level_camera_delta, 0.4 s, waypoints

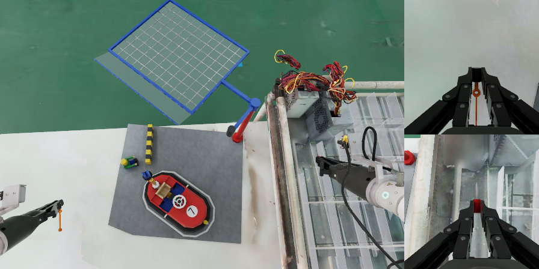R 388 713 183, -4 86 50, 100 0 8, 9. L -438 844 62, 9 89 44, 97 -17 15, 13. Camera 918, 4 94 34, 100 -4 0

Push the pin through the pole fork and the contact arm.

R426460463512446494491 L600424527527482452487
